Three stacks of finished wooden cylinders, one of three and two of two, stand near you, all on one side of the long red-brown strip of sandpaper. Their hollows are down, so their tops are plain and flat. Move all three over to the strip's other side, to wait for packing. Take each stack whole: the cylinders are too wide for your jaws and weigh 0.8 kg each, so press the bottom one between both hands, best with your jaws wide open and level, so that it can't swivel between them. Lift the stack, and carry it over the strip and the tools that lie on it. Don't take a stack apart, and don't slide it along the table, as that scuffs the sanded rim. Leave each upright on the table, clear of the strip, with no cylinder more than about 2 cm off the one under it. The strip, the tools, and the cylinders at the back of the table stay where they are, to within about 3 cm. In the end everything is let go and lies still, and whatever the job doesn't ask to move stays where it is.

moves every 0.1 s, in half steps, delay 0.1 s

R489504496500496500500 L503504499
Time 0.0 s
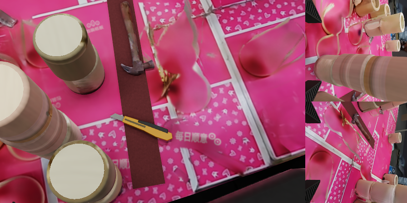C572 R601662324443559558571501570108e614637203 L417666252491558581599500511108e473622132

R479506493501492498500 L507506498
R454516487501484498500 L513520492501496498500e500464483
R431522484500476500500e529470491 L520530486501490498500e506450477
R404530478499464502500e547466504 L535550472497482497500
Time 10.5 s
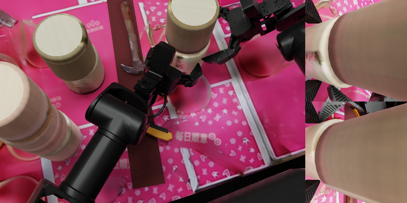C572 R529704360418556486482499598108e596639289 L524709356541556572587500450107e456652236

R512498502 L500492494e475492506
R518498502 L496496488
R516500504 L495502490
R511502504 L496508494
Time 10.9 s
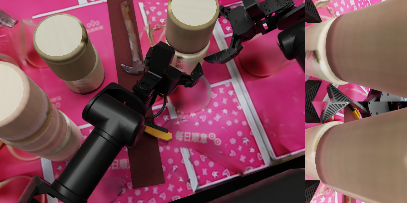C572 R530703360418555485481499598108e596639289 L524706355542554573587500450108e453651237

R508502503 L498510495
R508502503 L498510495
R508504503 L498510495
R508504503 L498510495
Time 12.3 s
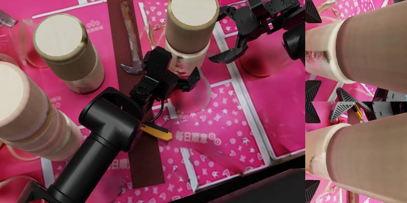C572 R535703360418556485481500598108e599638289 L521707350541556572587500450108e449652232

R546488497500508500500 L475488446503498499500
R535482485499512502500 L477484441503494499500
R518496438499518502500 L469492414503488497500e454512415
R504508412499528502500 L460498392506482496500e453510387
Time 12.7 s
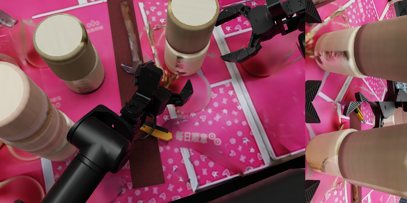C572 R542700359416554494492499600108e608640279 L514705338537554576590501456108e440654218

R491516384497524501500 L446508372503484497500
R485516384497522501500 L439504369503486497500
R475508399497518501500 L421500378503488497500
R469506408497512503500 L418498379501492496500e444452380
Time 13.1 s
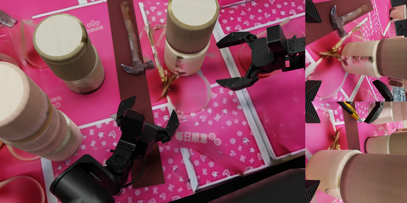C572 R539702339416554509510499599108e621643254 L499707312529551581594500466108e428650194

R458500423499508502500 L410496384e442436390
R447502430 L409496386
R424498434 L403496391
R409498435 L403496391500502500500
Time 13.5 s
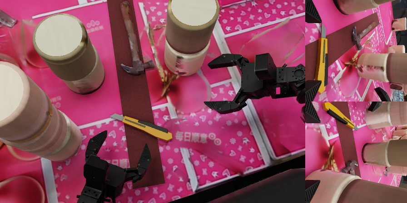C572 R529703326417554513515499599108e621644242 L479706289527550582595500468108e415634176

R383492436499494504500 L400496400500506500500
R367492437499490504500 L393502408497510501500
R355486443499488502500 L391502437497512503500e459416496
R351484448499486502500 L396500458497512503500e471434504
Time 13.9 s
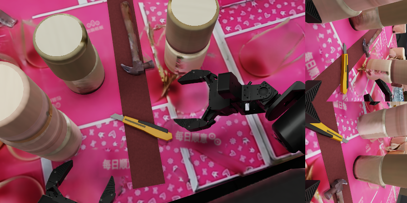C572 R505703314417555509510500599108e613649241 L458705271533551579592499462108e404615171

R348478449501482504500 L397494486497512503500
R351480453501482503500 L397496501497514503500
R355484454500482500500 L398490523501514504500
R355482454499480502500 L398490535501514504500
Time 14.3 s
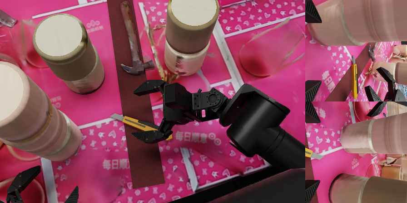C572 R476700304416555499499500600108e597655248 L438704270541553574588498453108e400607174

R376482460499482502500 L411488540501512504500
R399486468500486500500 L426490539501508504500
R432492477500490500500 L452492527
R455492484500492500500e479496535 L467492522502502501500
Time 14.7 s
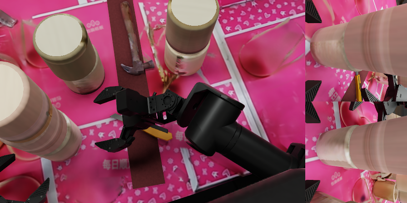C572 R455698298416554490489500599108e584657255 L424703276545554571585500447108e399609175

R481498493e497494526 L488496510
R494500498 L493496508
R499502497
hold
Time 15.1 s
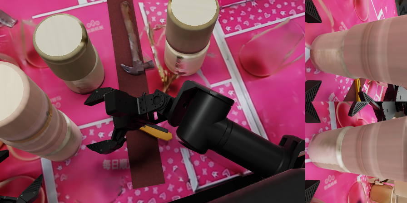C572 R453698297417555489487500599108e581657258 L422702277546554571584500446108e400611176

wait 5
R492508497 L507508505
R485516495 L511516510
R464528489 L521530525
R448540485e466496517 L528540535
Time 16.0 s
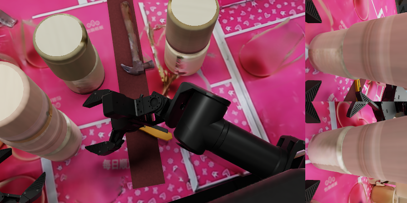C572 R450700296417555489487501599108e579657259 L424705279546554571584500446108e401614176

R442532483e463494525 L532530541
R445520487 L527518542
R454504492 L520508533
R468500495 L513502522
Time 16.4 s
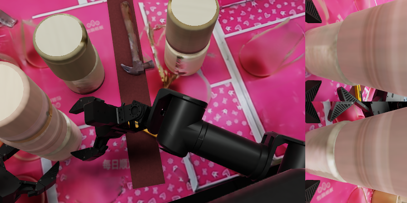C572 R440706293417555489487501599108e572656262 L430711287546554571584500446108e405624178

R477494498e494490528 L509496516
R481488495e501490532 L512490513
R491490495 L511490510
R491490490 L510488508
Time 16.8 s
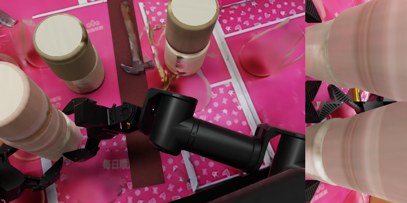C572 R436706293417555489488501599108e569655266 L431711289546555570584499446108e405625179

R490488488501500503494 L512486509502500501494
R488486485501500503494e504494518 L514484509503500499494
R485484482501498504486e504492525 L515482512503502497485
R485482482501496503486 L517482512505502498485
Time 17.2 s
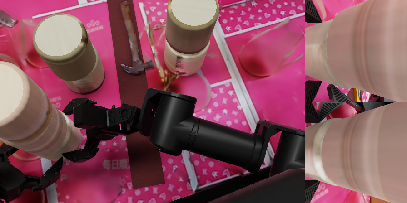C572 R436706293417556491489500599108e570654268 L431711289545556570584500446108e405624179

R484478479501496504486 L519478513505502498485
R483474477499496504490 L519476511
R483468477498496506490e500492517 L521470512505502498490
R481462476500496506490e501492522 L521464514506502496490
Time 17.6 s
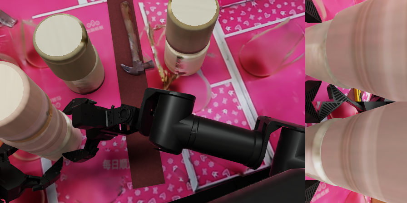C572 R436706293418557492491500600108e571653270 L431711289544557569585500447108e404622179

R482454474500494506490 L521458512506502496490
R480448474499494508490 L521450514508504496490
R488442468498494510490 L529448508508504496490
R495440462498494510490 L539444504510504497490
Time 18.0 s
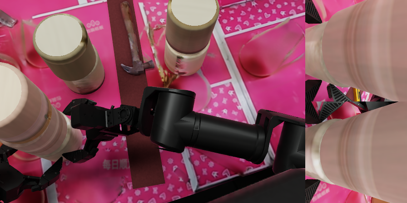C572 R438703292419558492490500600105e574652272 L432708288543558569585499447106e402618178

R513446447498494510490e537500503 L555448488510504495490
R527452437498494510490e552500498 L570452478508504495490e492468482
R538462429497494508490 L580460467508504495490
R543468428497494508490 L583462464508506495490
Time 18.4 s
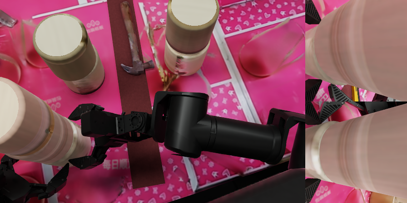C572 R444699287419557493490499600104e581652272 L438705282542558570585500448105e401612176

R536470434497494508490 L577464470506506494490
R529474443497494508490 L570468476506506494490
R514476454497494508490 L555470488509504493490
R503478463497496508490 L544472497507504492490
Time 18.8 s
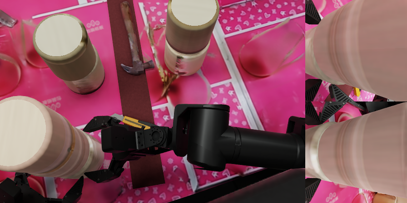C572 R455699279419558492490499599103e591652269 L448703275542558570585501447104e399608174

R492476469495496507490 L533476501506504494490
R487474472495494507490 L528476504506504494490
R485474471495494507490 L526476505505504493490
R485474471497494508490 L526476505505504493490
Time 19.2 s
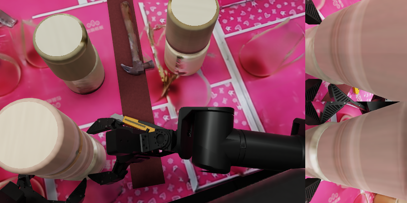C572 R456699279419558493490499600103e593652268 L449703274543557570585501447104e399607174

R484474473497494508490 L526476505506504494490
R484474473497494508490 L526476505506504496490
R484474473497494508490 L525476507506504496490
R484474473497494508490 L525476507505504493490
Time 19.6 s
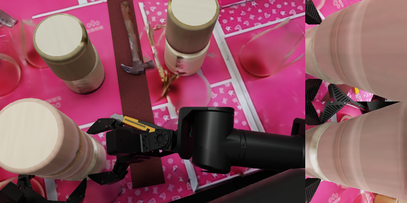C572 R456699279419558493490499599103e593652268 L449703274542557570585501448104e399607174

R482474472497494508490 L525476507505504493490
R482474472497494508490 L525476507506504494490
R484474473497494508490 L525476507506504496490
R484474473497494508490 L525476507506504496490
R482474472497494508490 L525476507506504496490
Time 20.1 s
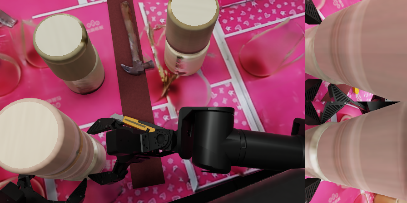C572 R456699279419558493490499599103e593652268 L449703274542557570585501448104e399607174

R500500500500500500490 L500500500500500500490
hold
R499498497
R498496495 L504498501
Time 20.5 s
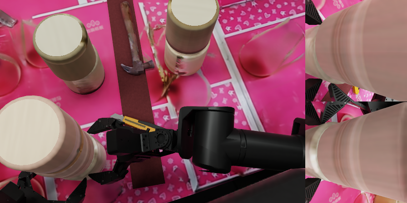C572 R457699280419558493491498600102e593652268 L449703274542557570585501448102e399607174

R495494492 L504498499500500500491
R493492489 L503498499500500500492
R493492489 L503498499500500500492
R493492489497498503514 L503498499501502498514
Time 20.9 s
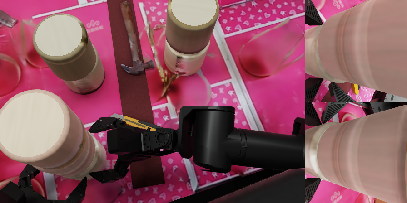C572 R457700280419558494491498600102e594652268 L449703274542557570585501448101e399607174

R495492490495500502507 L501498498499502497507
R502492490495496502506 L495500496499506497506
R508496496497494503500 L487502495500510500500
R518506504499494502500 L477506494502514501500
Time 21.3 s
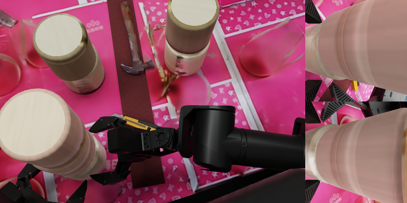C572 R457699279418557491489500599108e594652268 L449703273546557568583499445107e399607174

R524514509499492502500 L474508490502518501500
R526524511500492500500 L471512492502516501500
R526530516500494500500 L472510496502514501500
R519526513 L478510496500510500500
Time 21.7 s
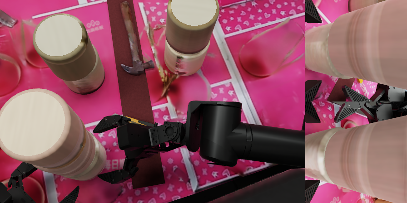C572 R461701278418554484482501598108e598650270 L446704270556555562574500433108e400610174

R516524514503500499500 L481506500499508502500
R510512508 L489504500
R509510505 L490502503
R505506504 L496502501
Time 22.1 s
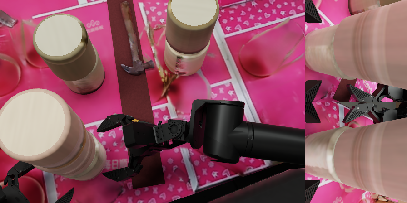C572 R462703280418554484481500598108e599650270 L444705271558556560572500430108e401612174

R504506506 L496502501
R504506506 L496502501
R504504506 L496502501
R503502503 L496502499
hold
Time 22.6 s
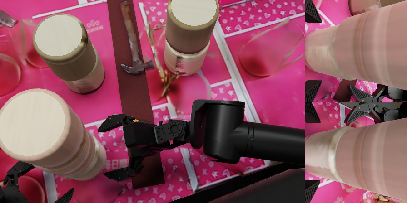C572 R463704280418555484481500598108e599650270 L444705271558556560572500430108e401612174

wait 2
R493506502 L502506505
R489514502501502498500 L507510509
R475520499501506498500 L516516521501502498500
R467524499499506497500 L523520525500506500500
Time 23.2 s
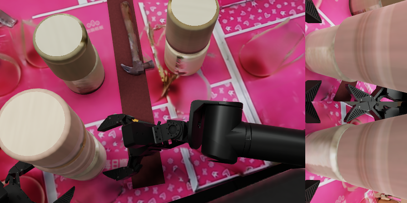C572 R461706281418556486483500599108e598650270 L445706272558556559571500430108e402614175

R469516493 L518512526
R474504497 L513500522
R479496494 L514496514
R483492494 L517490511
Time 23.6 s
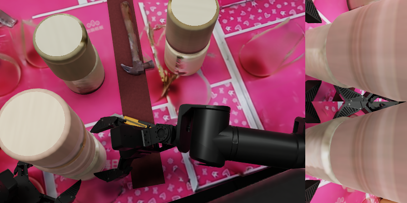C572 R455708280418556487485501599108e592652269 L448709276559556558570500429108e404620175

R488490493 L512490507
R488488491 L511488506
R489486490501500503494 L511488506503500499494
R486484486501500503494 L512486507503500497494
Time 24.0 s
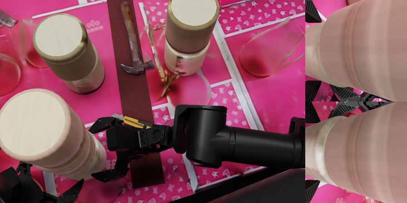C572 R455708280419557488486500599108e591653269 L449708276558557557570500429108e404620176

R485482484499500502485 L514484507503500497485
R483480481499498504486 L516482508503500497485
R483476481498498506486 L516480508503500497485
R482472481498498506490 L518478509
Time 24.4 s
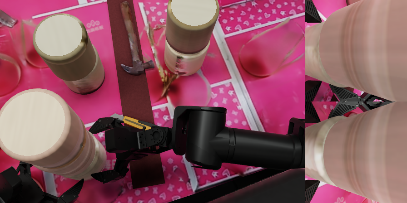C572 R455708280420559490487500599108e590653269 L449708276558558558571500429108e403619176

R482466481498496506490 L518472509504502495490
R480460480498496506490 L518466509506502496490
R479452482497496508490 L518460509506502496490
R478446484498496510490 L517454511506502496490
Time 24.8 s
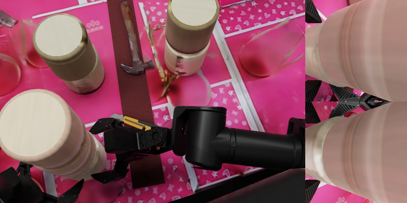C572 R455708279421560490487500599107e591653269 L449707276557559557571499430107e402617176

R483440488500496511490 L522450514508504496490
R490440486498496510490 L531450513508504495490
R504442482498498510490e521500489 L545454512508504495490
R515446482498498510490e531498484 L556458510506504496490
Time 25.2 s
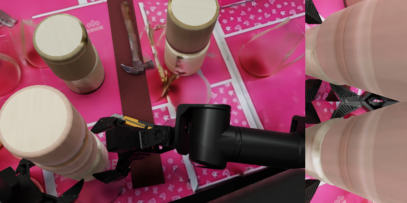C572 R458704280421560490487500599106e593652269 L451703275557559557571499429105e401613176

R531454479498498510490 L572464507506504496490
R542458479498498510490 L583468507506506494490e510516491
R551462478498500510490 L592472505506506494490e515528488
R552460480498500512490 L593470506506506494490
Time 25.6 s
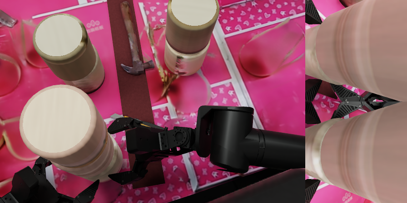C572 R469703279421561491489500599106e604649266 L462702275558559556569499428105e401614175

R550462480498500512490 L591468507506506494490
R547464481498500510490 L589470507506504494490
R536464483498500510490 L578470507508504495490
R525464484498498510490e537480479 L567468509508504495490
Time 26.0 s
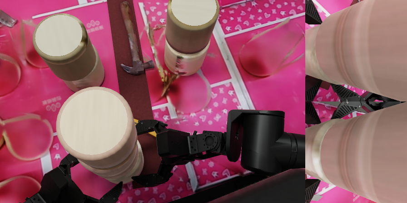C572 R485702278421560493491500600105e618643263 L478702274559559554568500426104e404620174

R507464486498498510490e523488483 L552470510506504494490
R497464486500498511490 L541470511506504494490
R486462486500498511490 L530470511506502494490
R479462486498496510490 L524470511506502494490
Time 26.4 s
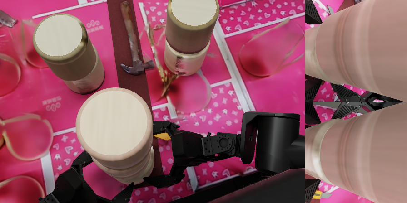C572 R490703277421561494492500600105e623640261 L482702273560559554567499426104e406622174

R475462487498496512490 L519470511506502494490
R475462487498496512490 L519470511506502494490
R475464487498498510490 L519470511506502494490
R475464487498498510490 L519470511508502495490
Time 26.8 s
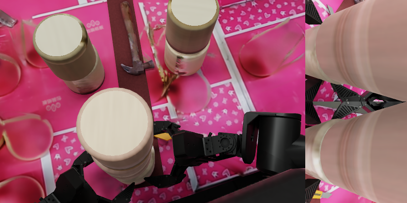C572 R490702277421561493492500600105e623640261 L482702273560559554567499426104e406622174

R475464487498498510490 L519470511508502495490
R475464487498496510490 L519470511506502494490
R475464487498496512490 L519472511506502494490
R475464487498496512490 L519472511506502494490
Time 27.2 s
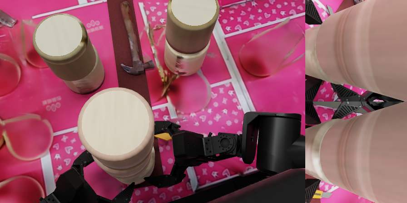C572 R490702278421561494492500600105e623640261 L482702273560559554567500426104e406623174

R475464487498496510490 L519470511506502494490
R475464487498498510490 L520470509506502494490
R475464487498498510490 L520472509506502494490
R500500500500500500490 L500500500500500500490
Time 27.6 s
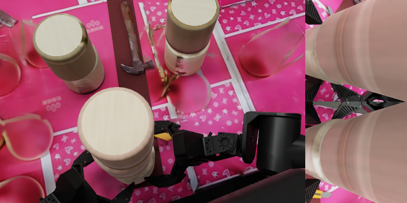C572 R490702278421561494492500600105e623640261 L482702273560559554567500426104e406623174

hold
R496494499 L503494503
R494492498 L505492504
R494492500 L505492504
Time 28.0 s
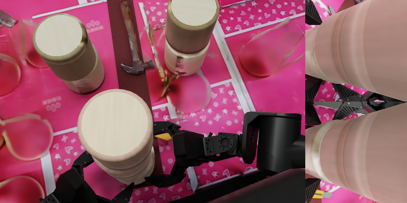C572 R491703278421561494492500600103e624639261 L482702273560560554567499426103e406622174

R496492499499500502514 L503492503503500499514
R498492499501500504506 L502492501503502499506
R504494499 L497494497505502498505
R516504502499500502500 L490500492
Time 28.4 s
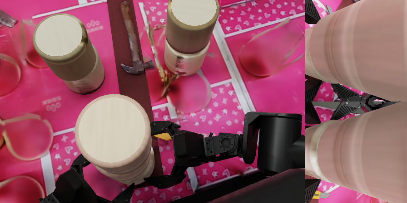C572 R490701277419559494492500600107e625639261 L483700274562557555566500425108e406622173

R523512500499500502500 L481514482
R528516499499498502500 L478516479501500498500
R529518498499498502500 L478520479
R527518501499500502500 L478524479498500499500
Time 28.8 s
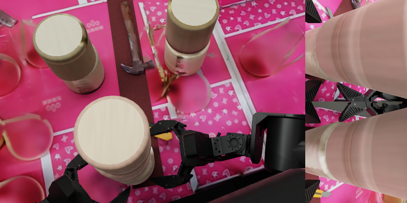C572 R494702278417556493491499600108e627636260 L479701271562555556566501425108e405620173

R522518499 L485518484
R515516499 L488518487
R509510499 L493512491
R507508498 L496510494
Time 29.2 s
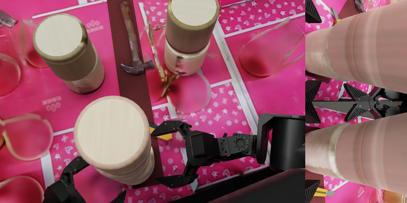C572 R496703278417555493491499600108e629635260 L478703270563554556566500425108e405620172

R505506498 L496508494
R504506499 L496508494
R504506499 L498508495
R504506499 L498508495
R504504499 L498506495
R503504499 L499504497
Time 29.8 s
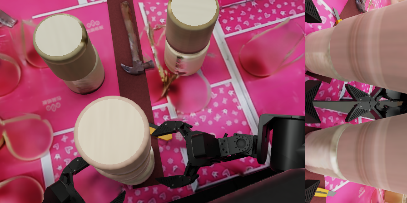C572 R497704277417555493491500600108e629635260 L477704269562555555566500425108e405620172

hold
hold
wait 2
R508496501497498501500 L491496495
R518492504 L480492491
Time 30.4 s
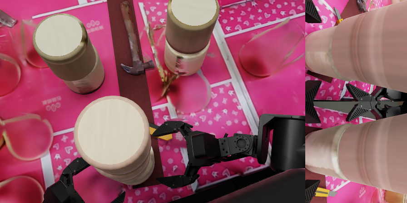C572 R497704277417555491490501600108e630634260 L477704268563555555566500425108e405619172

R523494523501490496500 L452492504502492501500
R522494533503480492500 L432492518502484501500
R502498571505474491500 L417500549500478500500
R482504591506470489500 L409504576500474500500
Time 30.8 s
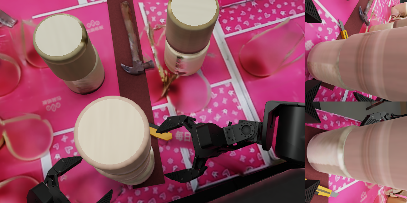C572 R502704282422559480476502597108e627633266 L464703272557555561573499432108e403617173

R459500613507480492500 L411502604502478501500
R446496621506490496500 L419498618502486501500
R438494607503504497500e420538533 L428492634502496501500e533584550
R434492593503516499500e428536517 L434490640501502503500e536586577
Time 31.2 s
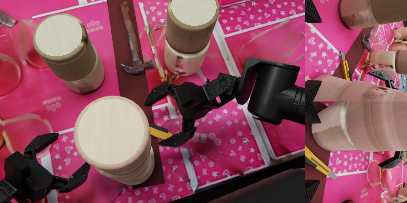C572 R493706304428565475468501595108e614639276 L449705293552556564579498438108e407626181

R425482579501532504500 L436484641503510503500
R420478580500544506500 L439484633501520503500
R419472577499548508500 L442488613501524504500
R421468582501550509500 L444488595501524504500
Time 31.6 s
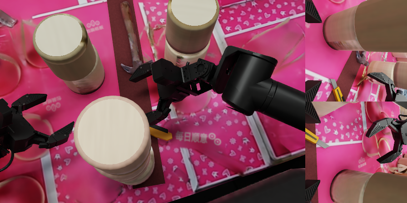C572 R480704319423563494492501600108e603645276 L440704315558557558571499429108e412638200

R436470572501542509500 L455492567499520504500
R449476560499534508500 L463492550499516502500
R469484544499522504500e452516485 L474496531499510502500
R478486526499514504500 L482496521502504501500
